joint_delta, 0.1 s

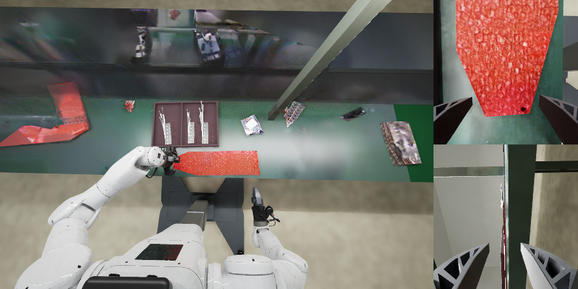R joints -111 -49 30 -47 151 -4 89, 172 -340 3, 99 14 0, 0 0 -100, 39. L joints 68 -51 -39 -101 26 44 -70, 321 110 32, 0 -21 -98, -100 -2 0, 90. Camera 237 -129 938, 21 1 -98, 2 -100 0

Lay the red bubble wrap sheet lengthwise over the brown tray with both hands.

R500500500500500500500501 L497501507507494498508500
